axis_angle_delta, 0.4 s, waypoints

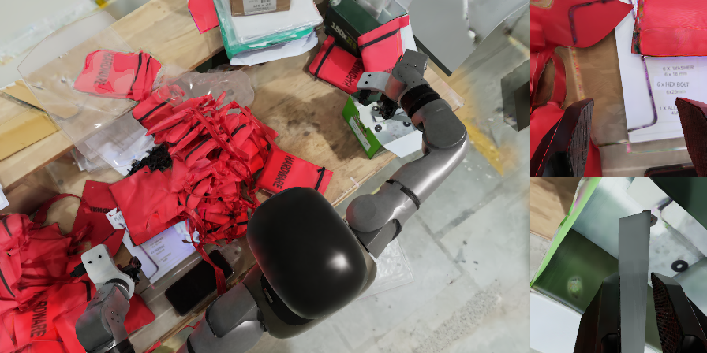R 201 -387 127, -9 -2 -100, 53 -85 -3, 17. L 210 323 110, 50 0 -87, 1 -100 0, 50. Camera 24 53 876, 25 -13 -96, -52 -86 -2

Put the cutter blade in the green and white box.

right position: 1.3 -1.8 -3.4; rotation: -0.02 -0.13 -0.99 19.9; gripper: 0.0
left position: 0.0 0.0 0.0; rotation: -0.92 0.38 -0.06 0.1; gripper: 5.0
